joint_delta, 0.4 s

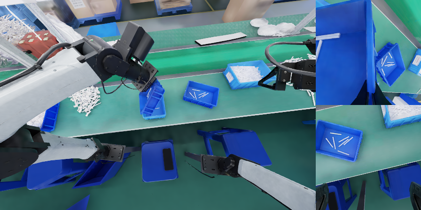R joints -13 78 99 -84 -5 -12, 274 -359 311, 46 -1 -89, -1 -100 1, 98. L joints -39 93 90 -54 0 -84, 321 54 228, 41 -34 -85, 59 -60 53, 4. Camera 57 -7 562, 41 9 -91, 10 -99 -5

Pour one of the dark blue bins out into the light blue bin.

L567489421678743399496
